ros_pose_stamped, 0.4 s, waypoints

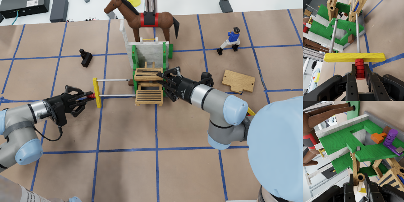R 553 -27 150, 62 68 -39, -54 2 -84, 23. L 527 269 71, 50 -74 -46, -66 2 -75, 20. Camera 175 -20 791, 40 4 -91, -2 -100 -5
right_pose: {position: {x: 0.5528, y: -0.0272, z: 0.1496}, orientation: {x: -0.696, y: 0.458, z: -0.087, w: 0.546}}
right_gripper: {position: 0.0229}
left_pose: {position: {x: 0.5274, y: 0.2688, z: 0.0713}, orientation: {x: -0.465, y: 0.716, z: -0.521, w: 0.009}}
left_gripper: {position: 0.0198}

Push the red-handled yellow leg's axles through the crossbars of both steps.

right_pose: {position: {x: 0.5546, y: -0.0278, z: 0.1530}, orientation: {x: -0.697, y: 0.473, z: -0.068, w: 0.534}}
right_gripper: {position: 0.0000}
left_pose: {position: {x: 0.5317, y: 0.2689, z: 0.0849}, orientation: {x: -0.412, y: 0.710, z: -0.566, w: 0.077}}
left_gripper: {position: 0.0000}
